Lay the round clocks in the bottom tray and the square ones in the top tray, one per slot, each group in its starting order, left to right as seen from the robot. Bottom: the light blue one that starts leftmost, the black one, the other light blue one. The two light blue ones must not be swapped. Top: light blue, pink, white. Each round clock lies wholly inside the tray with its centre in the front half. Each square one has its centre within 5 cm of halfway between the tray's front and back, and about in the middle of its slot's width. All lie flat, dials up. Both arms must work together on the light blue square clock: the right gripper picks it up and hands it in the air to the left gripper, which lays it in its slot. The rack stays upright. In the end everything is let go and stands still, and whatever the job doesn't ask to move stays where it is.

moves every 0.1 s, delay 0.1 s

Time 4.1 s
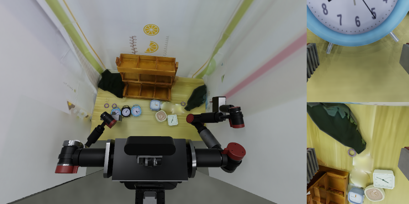C572 R604743319502595530498530405070e566731296 L425809313501599513600499495071e390760248

L499509498503501500500
L502503499
L506502502
L504502507500496500500
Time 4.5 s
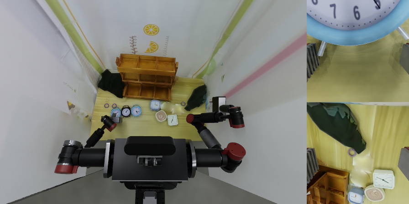C572 R604743319502595530498530405070e566731296 L426812312501599516600499494071e389760243

L501501512500492500500
L497500513500488500500
L495499513500484500500
L498500507500491500500
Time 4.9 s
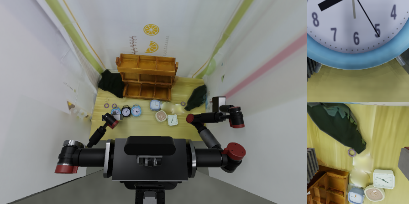C572 R604743319502595530498530405070e566731296 L426813316499599516600499508071e393761246

L500500502
L500500500500500500485
L500500500500500500485
L500500500500500501487
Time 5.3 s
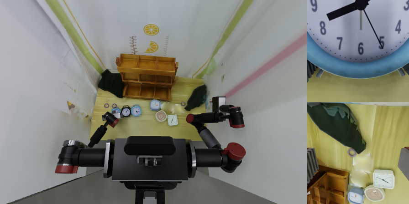C572 R604743319502595530498530405070e566731296 L425813317498599516599499513070e395761247

L500500500500500501487
L500500500500500500487
L500490500
L500480500
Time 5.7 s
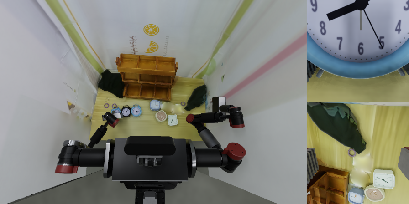C572 R604743319502595530498530405070e566731296 L425812317498599516599500513070e395761248

L501467503
L503457506
L511458518
L520461531
